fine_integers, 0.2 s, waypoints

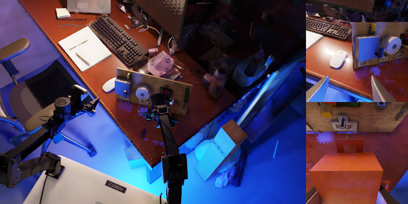R 403 -93 97, 37 4 -93, 11 -99 0, 72. L 348 247 182, 92 -24 -31, -21 -97 12, 65. Camera -153 -269 1244, 47 19 -86, 37 -93 0
40328,-9287,9663,-30582,-1724,-5879,7188,34839,24747,18189,23737,-1540,16989,6509

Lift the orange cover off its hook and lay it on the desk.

38196,-10156,7897,-31237,-1792,-2633,3086,34830,24722,18166,23738,-1544,16980,6524
